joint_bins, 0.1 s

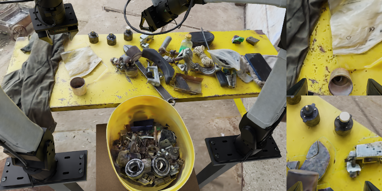R joints 28 101 77 -26 -7 -7, 409 -39 150, 51 41 -76, 61 -79 -2, 51. L joints -14 88 80 -69 -9 -30, 313 231 176, 25 11 -96, 29 -96 -3, 51. Camera -174 80 567, 56 -13 -82, -13 -99 6

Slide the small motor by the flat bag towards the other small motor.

128 128 128 128 128 128 135 128 127 127 128 129 128 134
